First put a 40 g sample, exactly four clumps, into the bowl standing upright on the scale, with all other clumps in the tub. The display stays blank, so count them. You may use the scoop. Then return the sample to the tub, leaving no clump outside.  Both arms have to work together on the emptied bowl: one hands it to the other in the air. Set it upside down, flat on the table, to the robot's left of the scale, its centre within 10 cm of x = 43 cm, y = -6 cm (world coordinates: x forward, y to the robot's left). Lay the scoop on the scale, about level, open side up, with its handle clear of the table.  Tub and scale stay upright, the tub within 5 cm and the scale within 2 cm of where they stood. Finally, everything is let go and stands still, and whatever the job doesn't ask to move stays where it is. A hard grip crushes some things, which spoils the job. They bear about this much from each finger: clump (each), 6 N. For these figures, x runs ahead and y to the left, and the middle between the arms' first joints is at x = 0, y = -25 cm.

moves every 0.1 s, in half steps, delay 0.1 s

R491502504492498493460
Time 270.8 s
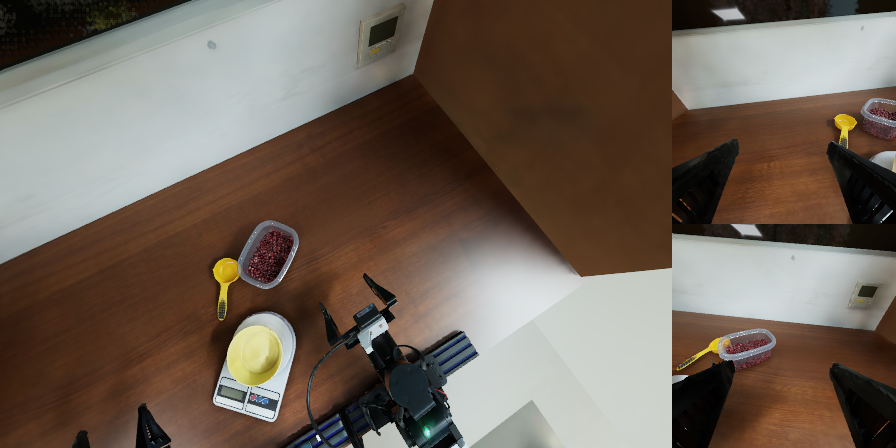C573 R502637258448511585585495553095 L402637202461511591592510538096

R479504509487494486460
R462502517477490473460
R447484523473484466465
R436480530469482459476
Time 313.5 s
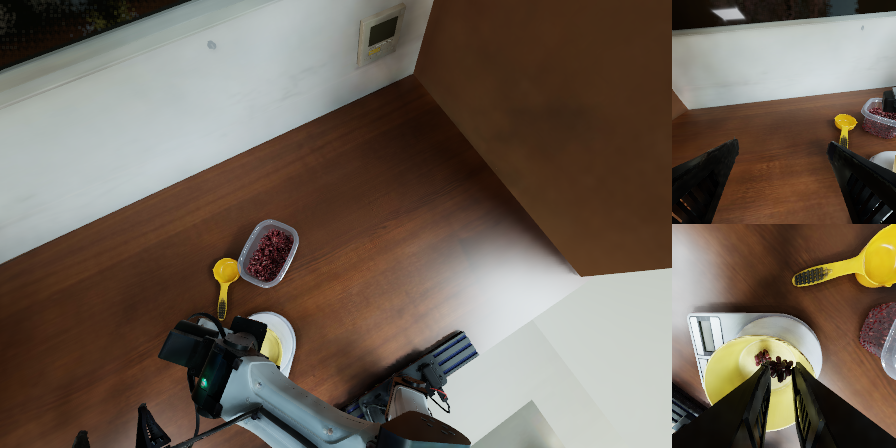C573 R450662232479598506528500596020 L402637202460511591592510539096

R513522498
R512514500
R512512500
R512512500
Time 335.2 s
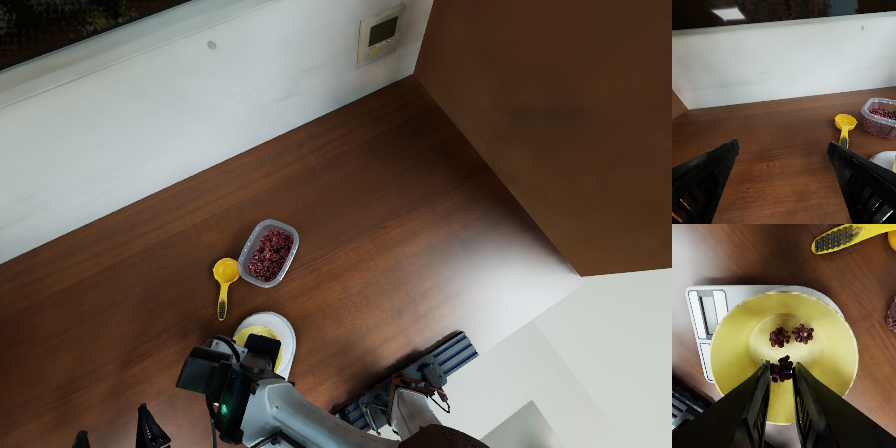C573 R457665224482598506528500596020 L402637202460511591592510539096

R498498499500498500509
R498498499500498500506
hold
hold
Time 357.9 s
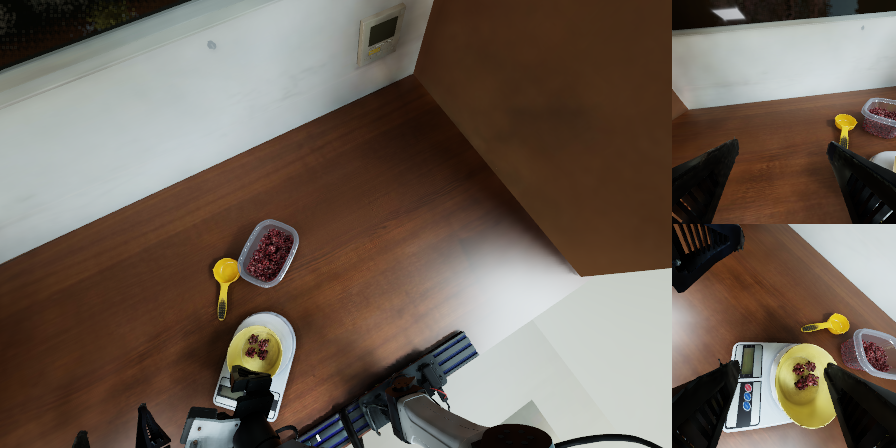C573 R447647211436565541532474591084 L402637202460511591592510539096

R499534506501498498460
R499552509501498498473
R506566510501496494491
R507568511501496494500
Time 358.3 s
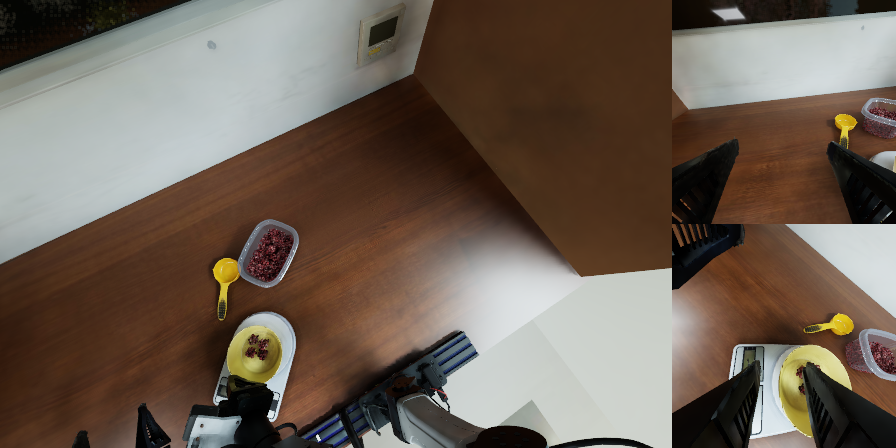C573 R446652211434563541532475591038 L402637202460511591592510539096

R507566511501494494500
R507556508500494493500
R508548507501492491500
R505530503501494494500
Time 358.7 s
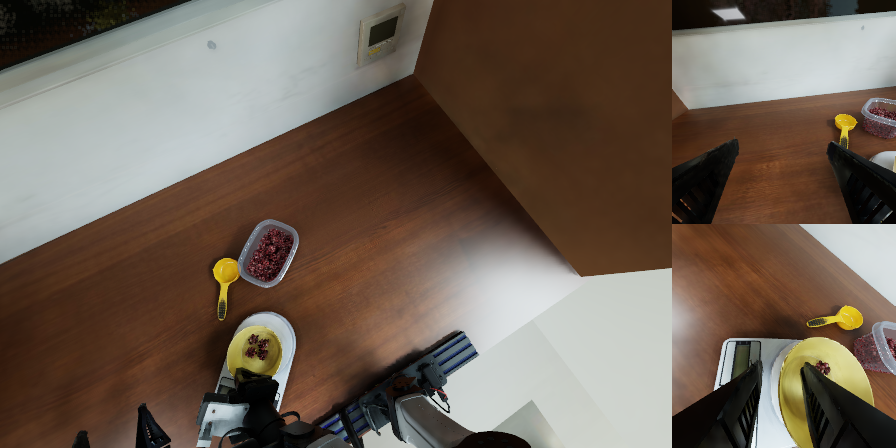C573 R446660213434564541532475591037 L402637202460511591592510539096

R504520500500494496500
R504514500500494496500
R503512499499494497500
R504512500499496497500
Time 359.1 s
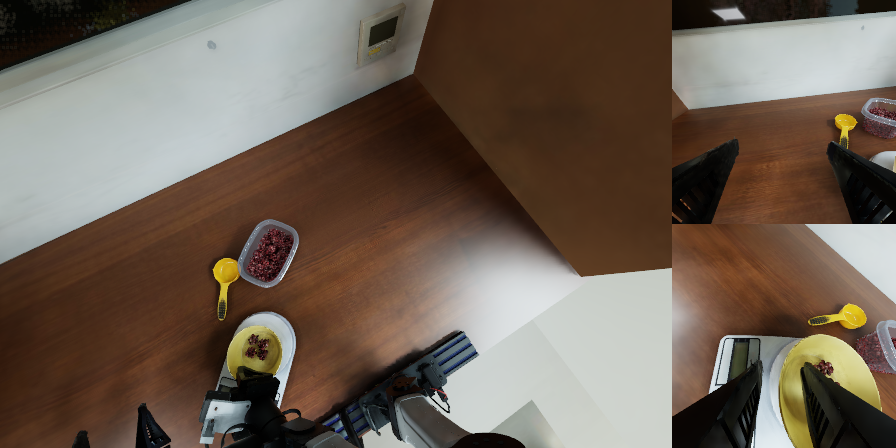C573 R446661213434564540531474591037 L402637202460511591592510539096

R504512500
R503510499
R500506500
hold
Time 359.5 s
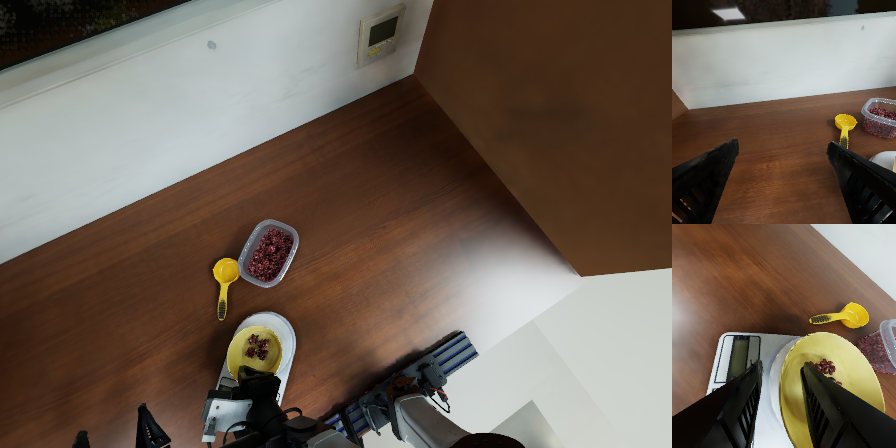C573 R447662213435565539530474592037 L402637202460511591592510539096

hold
hold
hold
R500500500500500500464
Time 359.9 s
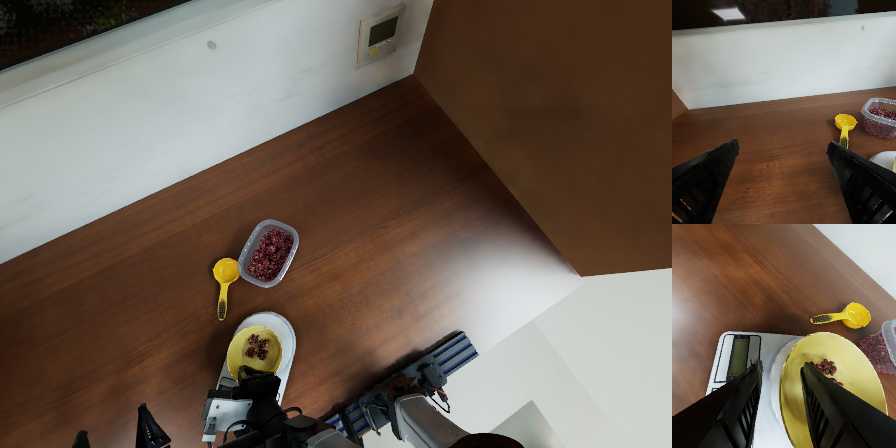C573 R446663213435565539529474592037 L402637202460511591592510539096

R500500500500500500464
R500500500500500500487
R503502499498500499493
R501502498498500499493
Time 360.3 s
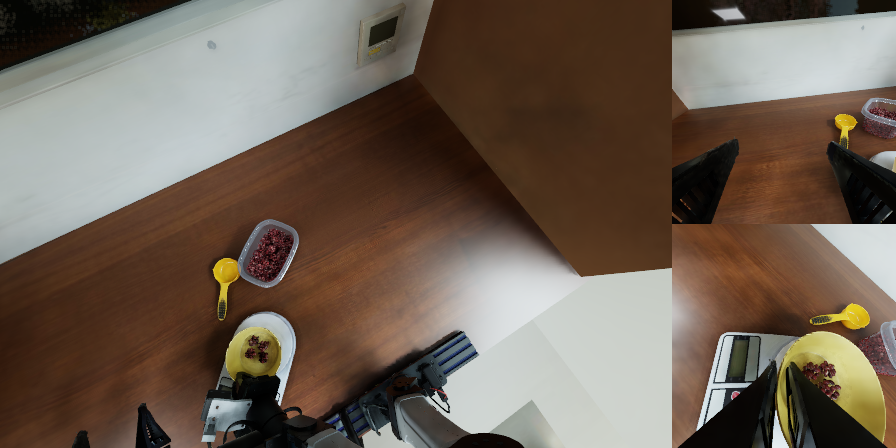C573 R446662213434564539529474592008 L402637202460511591592510539096

R503502499498500499493
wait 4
R500480500
R497460501
R490434506497504501493
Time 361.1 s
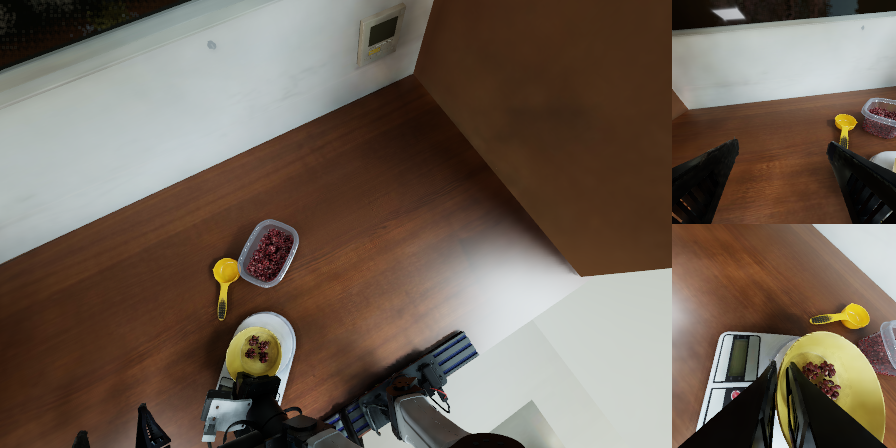C573 R448663213437567539528472592008 L402637202460511591592510539096

R475410511498508508493
R457400530496524514493
R450400547497536517493
R449414572496554514493
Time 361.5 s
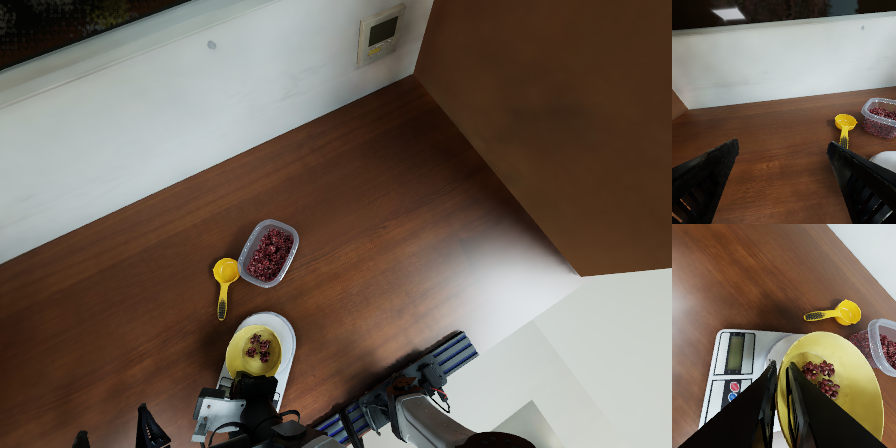C573 R446655216443571542533473591008 L402637202460511591592510539096

R449432591495568509493
R450438605491578508493
R451434613489582515493
R454434615484582519493
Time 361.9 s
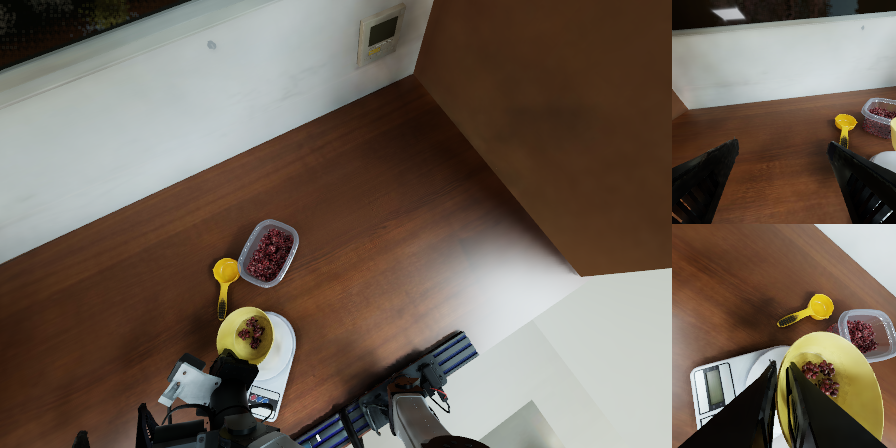C573 R441651229462576553556474578008 L402637202460511591592510539096

R459436615481580521493
R465442612475578523493
R468448606470574524493
R473456598465570528493
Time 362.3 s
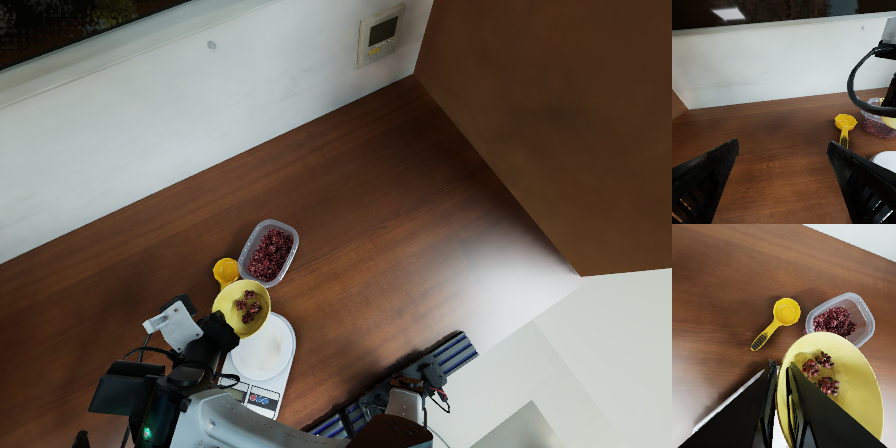C573 R438645248485582555584481551008 L402637202460511591592510539096

R475460594461568531493
R483464592460566532493
R484468590461564535493
R491474587461560540493
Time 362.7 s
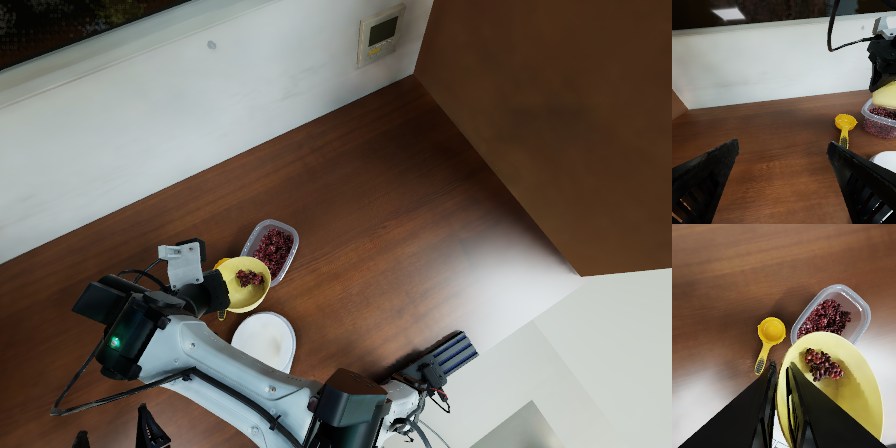C573 R438641268494592538599500514008 L402637202460511591592510539096

R494478582460558541493
R497482565457546542493
R496488551456538544493
R496496528454522547493
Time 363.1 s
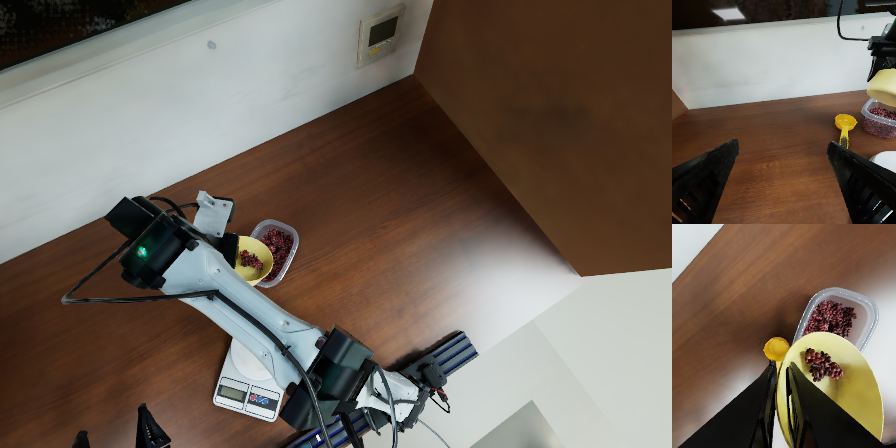C573 R440641281487596523598517487008 L402637202460511591592510539096

R494500510455510550493
R497504501455502550493
R502492489455496550493
R499468490463494552493
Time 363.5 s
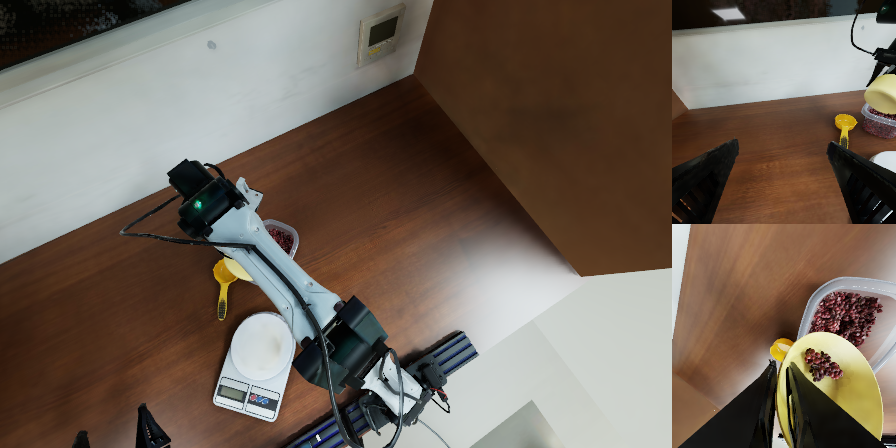C573 R443649287467594498590531468008 L402637202460511591592510539096

R497458494467494553493
R495450493473494551493
R494450494475492550493
R496450495477492547493
